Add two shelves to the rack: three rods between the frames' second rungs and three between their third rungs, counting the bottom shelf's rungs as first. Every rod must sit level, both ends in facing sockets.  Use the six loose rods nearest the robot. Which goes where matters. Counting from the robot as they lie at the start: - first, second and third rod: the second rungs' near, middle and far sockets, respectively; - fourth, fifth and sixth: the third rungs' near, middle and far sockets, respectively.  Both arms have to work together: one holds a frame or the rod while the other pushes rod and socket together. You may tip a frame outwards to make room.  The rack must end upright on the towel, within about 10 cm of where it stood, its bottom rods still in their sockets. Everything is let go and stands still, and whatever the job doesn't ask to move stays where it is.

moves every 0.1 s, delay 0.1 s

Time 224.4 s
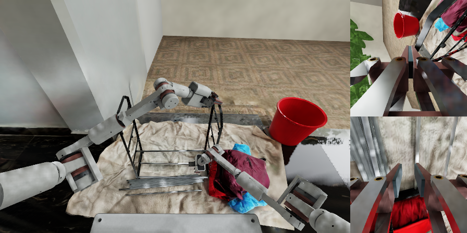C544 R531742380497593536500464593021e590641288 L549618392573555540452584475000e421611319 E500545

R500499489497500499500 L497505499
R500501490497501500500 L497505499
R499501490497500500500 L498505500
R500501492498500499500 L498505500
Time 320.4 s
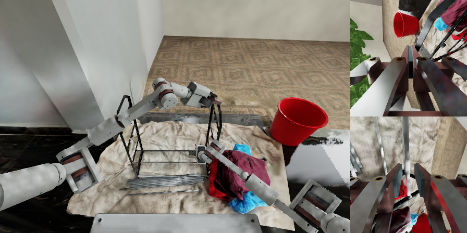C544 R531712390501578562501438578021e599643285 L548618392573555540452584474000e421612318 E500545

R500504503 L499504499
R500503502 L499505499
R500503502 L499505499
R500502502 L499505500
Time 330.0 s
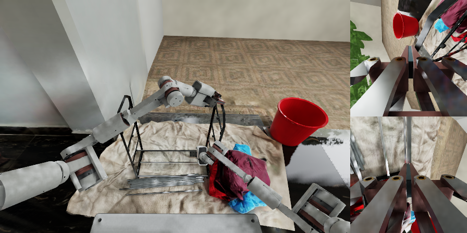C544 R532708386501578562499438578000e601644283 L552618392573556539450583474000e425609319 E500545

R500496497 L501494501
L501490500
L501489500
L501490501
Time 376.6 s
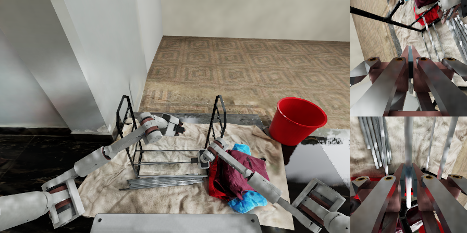C544 R533717375501591542494458590009e602642286 L517654386548575546461565435000e409627306 E500545

L563418502514520495500e518459535
L549432493512517497500e515462527
L556426484513522496500e516457528
L541439488511515496500e512465521
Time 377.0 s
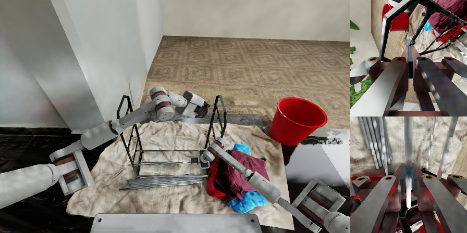C544 R533717375501591542494458590009e602642286 L547615382570559540450581468000e416611319 E500545

L514476496504505499500e505486508
L503496499
hold
hold
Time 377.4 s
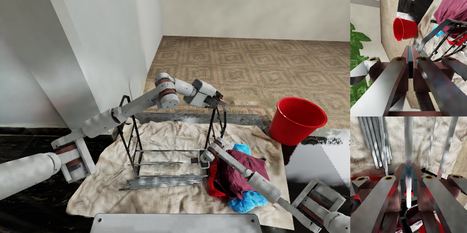C544 R533717375501591542494458590009e602642286 L550610381572558539449582473000e419604323 E500545

hold
L503505502
L506509504
L506510504e513512491
L506508504e515514489
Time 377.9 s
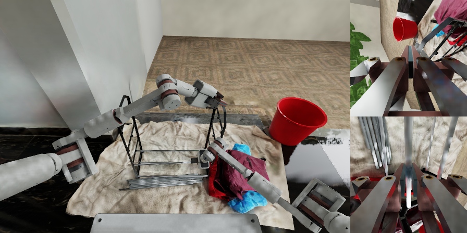C544 R533717375501591542494458590009e602642286 L552613383572558539449582474000e420605322 E500545

L507508503
L504504501
L502505500
L501507501
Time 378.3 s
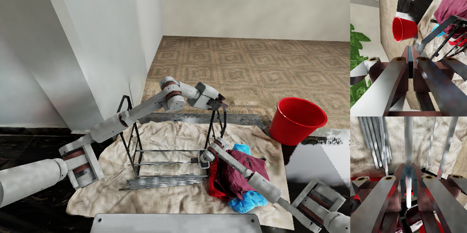C544 R533717375501591542494458590009e602642286 L553615384572558539449582473000e424609320 E500545

L501508501e505509493
L501507501e506509493
L501505500
L499505499
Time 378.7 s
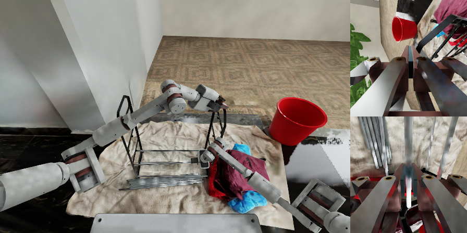C544 R533717375501591542494458590009e602642286 L554618384572557539449582473000e425611318 E500545

L498505499
L499505499
L499504499
L498505499
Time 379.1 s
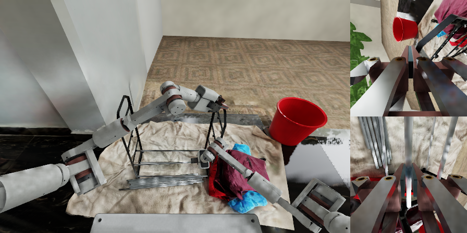C544 R533717375501591542494458590009e602642286 L554618384573556539450583474000e425612317 E500545

L498505499e502507494
L498506499e503508494
L498506499
L500505499
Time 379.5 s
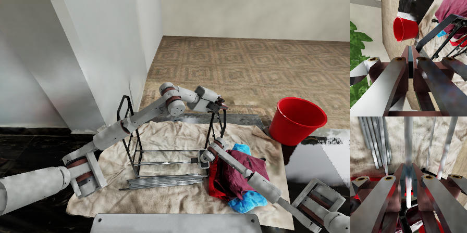C544 R533717375501591542494458590009e602642286 L554618384573556539451583474000e426614316 E500545

L502505499
L503505499
L503505499
L502505499
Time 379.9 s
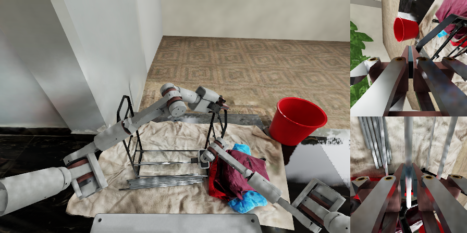C544 R533717375501591542494458590009e602642286 L555618383573555539451583475000e426614316 E500545

L500505500
L500505499
L499505499
L499505500
L499504500
L499505499
L499505499
L499504500
L499504500
L498505499
L498505499
L499505500
L499504499
L500505499500500501507
L502505500
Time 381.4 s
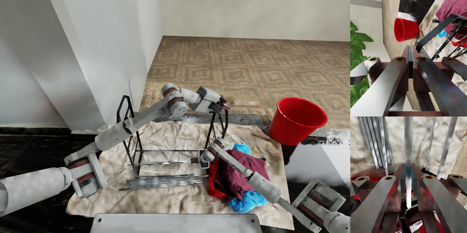C544 R533717375501591542494458590009e602642286 L556618383573555540451583475000e427614315 E500545

L503505500
L502504499
R500501498 L500504499
R500502497500501500500 L500505499
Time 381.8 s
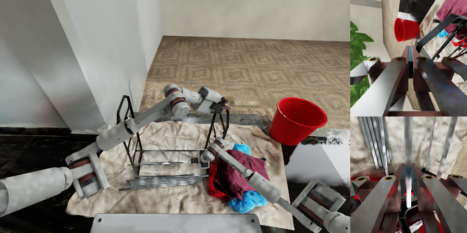C544 R533717375501591542494458590009e602642286 L557618383573555540451583476000e428613315 E500545

R500502497 L499505500
R500501497500501501500 L499504500
R501501497 L499504499
R501502496500501500500 L499504499
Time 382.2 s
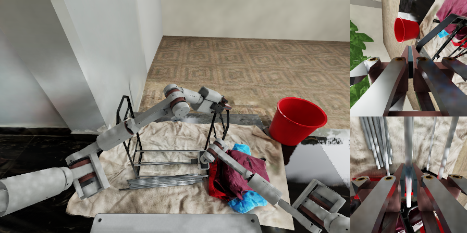C544 R534718373501591542495458590009e602642285 L557618383573555540451583476000e428613315 E500545

R500502496 L499505500
R500502497500501501500 L499505500
L499505500
L499504499
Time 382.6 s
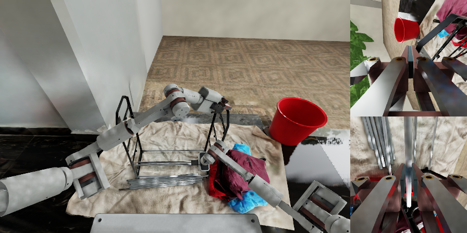C544 R534719372501591542497458591009e602643284 L557618383573555540451583476000e428613315 E500545

L498504499
L498505500
L499505500
L499504499
L499504499
L499505500
L499505500
L499505499
L499505499
L498504500
L498504500
L499505500
R500500498 L499505500
R500500497500501500500 L499504499
R500500497 L499504499
R500500496 L499505500
